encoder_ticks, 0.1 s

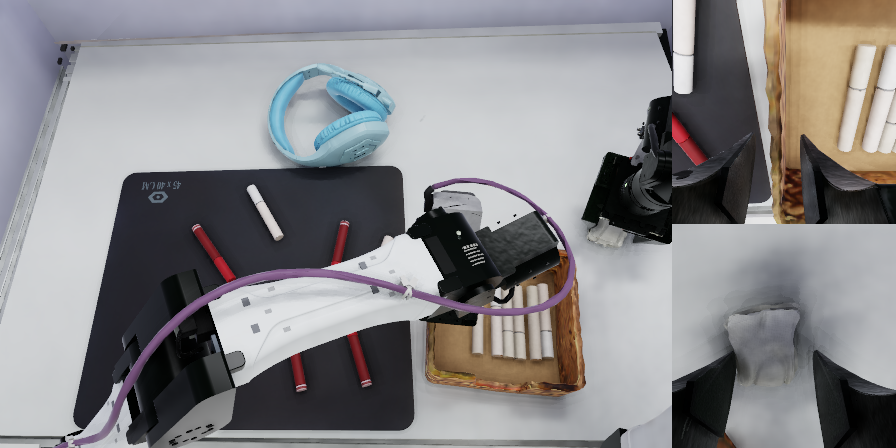R joints -13 106 64 -26 7 9, 361 -400 18, 34 -20 -92, -39 -92 6, 61. L joints -66 130 116 -64 -20 -58, 224 -113 66, 39 -2 -92, -10 -100 -2, 34. Camera 10 -17 737, 44 5 -89, 2 -100 -4
1901,3249,2775,1752,2128,2147,61,1299,3532,3362,1323,1817,1391,34

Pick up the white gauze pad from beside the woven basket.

1906,3256,2773,1763,2108,2144,63,1332,3379,3343,1330,1823,1390,34
